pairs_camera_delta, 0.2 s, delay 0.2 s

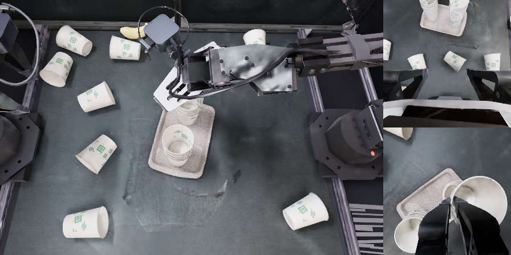R -27 -93 581, -31 -5 95, 71 -67 20, 3. L -297 -64 485, 44 35 83, 4 91 -40, 63. Camera 711, 5 -40 -92

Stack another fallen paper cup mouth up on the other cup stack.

R: position x=+3 y=+9 z=+24 rotation rx=+0.0 ry=-0.1 rz=+0.1 grip=-3 | L: position x=+0 y=+0 z=+0 rotation rx=+0.1 ry=+0.0 rz=+0.0
